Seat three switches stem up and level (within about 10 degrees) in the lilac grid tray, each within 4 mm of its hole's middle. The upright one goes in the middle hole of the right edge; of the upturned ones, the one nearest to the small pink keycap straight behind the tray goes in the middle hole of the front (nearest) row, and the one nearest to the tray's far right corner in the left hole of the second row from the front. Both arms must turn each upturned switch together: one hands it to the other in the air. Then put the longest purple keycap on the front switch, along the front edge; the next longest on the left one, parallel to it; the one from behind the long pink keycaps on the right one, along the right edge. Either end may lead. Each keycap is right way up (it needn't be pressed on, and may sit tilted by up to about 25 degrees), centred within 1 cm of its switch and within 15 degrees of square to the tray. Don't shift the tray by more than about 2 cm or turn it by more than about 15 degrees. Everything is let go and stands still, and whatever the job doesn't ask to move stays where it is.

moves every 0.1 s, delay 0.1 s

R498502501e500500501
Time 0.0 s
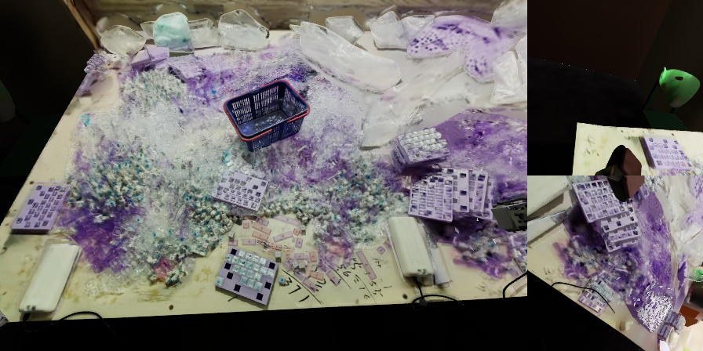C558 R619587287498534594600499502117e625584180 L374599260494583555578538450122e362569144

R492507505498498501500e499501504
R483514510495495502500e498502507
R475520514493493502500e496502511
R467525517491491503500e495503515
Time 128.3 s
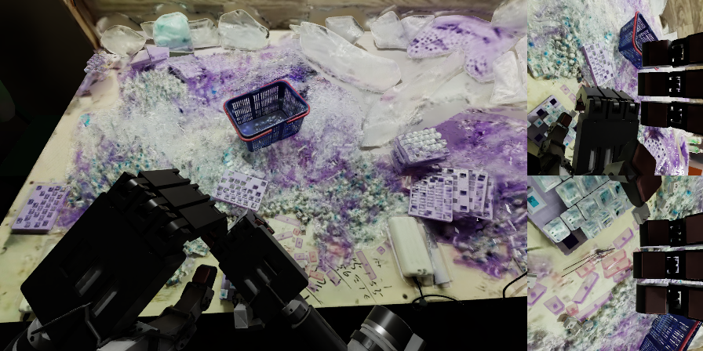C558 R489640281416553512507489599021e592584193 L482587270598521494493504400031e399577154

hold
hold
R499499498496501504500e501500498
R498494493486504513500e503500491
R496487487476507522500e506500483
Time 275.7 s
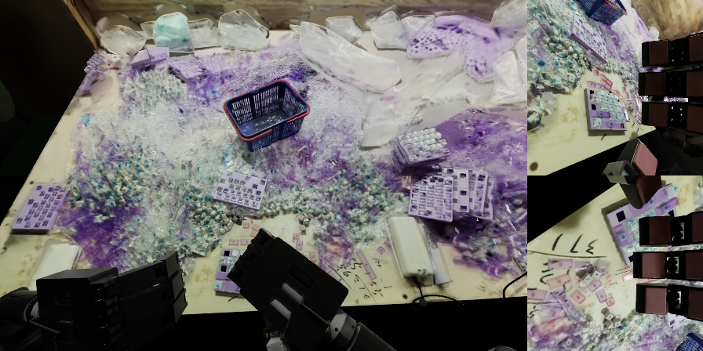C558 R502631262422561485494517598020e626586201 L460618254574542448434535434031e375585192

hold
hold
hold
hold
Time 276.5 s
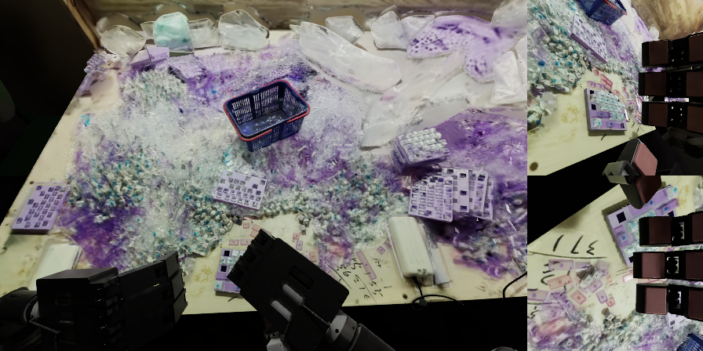C558 R502631262422561484494518598020e626586201 L460618254574542448434535434031e375585192

hold
hold
hold
hold
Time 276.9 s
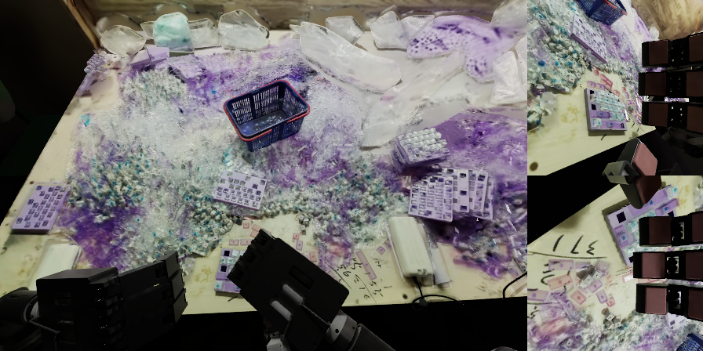C558 R502631262422561484494518598020e626586201 L460618254574542448434535434031e375585192

done
